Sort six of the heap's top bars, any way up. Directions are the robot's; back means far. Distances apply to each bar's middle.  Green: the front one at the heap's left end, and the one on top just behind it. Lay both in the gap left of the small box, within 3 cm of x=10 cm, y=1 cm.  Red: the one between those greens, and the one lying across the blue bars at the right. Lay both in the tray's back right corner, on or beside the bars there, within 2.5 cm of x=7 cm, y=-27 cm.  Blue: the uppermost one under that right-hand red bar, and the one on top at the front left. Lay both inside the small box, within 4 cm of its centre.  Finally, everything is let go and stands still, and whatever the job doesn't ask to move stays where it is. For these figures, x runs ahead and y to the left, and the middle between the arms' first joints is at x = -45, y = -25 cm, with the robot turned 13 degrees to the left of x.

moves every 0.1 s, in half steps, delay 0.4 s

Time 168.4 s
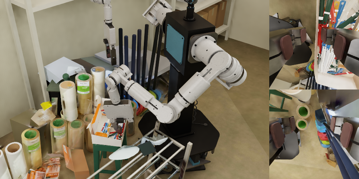C535 R461777745502600501468499595101e490645815 L490828607516596523402512515048e543744547

L501504498
L501504498500500500507
L501506498
L499504497
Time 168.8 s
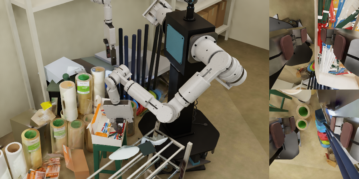C535 R461777745502600501468499595101e490645815 L490829608516596523402512518046e543745548

L499502496
L499502496500500500508
L499502496
L499500496
